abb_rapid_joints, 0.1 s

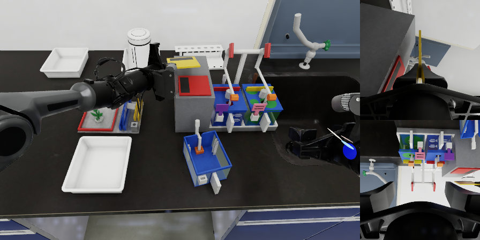R joints 4 42 -32 0 28 0, 253 -289 277, 84 3 -55, -5 100 -1, 84. L joints -24 122 -85 36 -25 49, 540 1 229, 75 -63 -19, 28 5 96, 5. Camera 2 -3 604, 66 -3 -75, -2 -100 3
T_ROB_R: MoveAbsJ [4.1,41.5,-32.3,-0.2,28.3,0.3], vmax, fine, tool0;
T_ROB_R: g_MoveTo 84.0;
T_ROB_L: MoveAbsJ [-24.0,122.3,-84.9,36.2,-24.8,49.1], vmax, fine, tool0;
T_ROB_L: g_MoveTo 4.9;

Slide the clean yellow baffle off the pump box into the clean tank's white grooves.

T_ROB_R: g_MoveTo 83.6;
T_ROB_L: MoveAbsJ [-34.0,111.4,-80.1,25.3,-5.2,39.1], vmax, fine, tool0;
T_ROB_L: g_MoveTo 0.0;
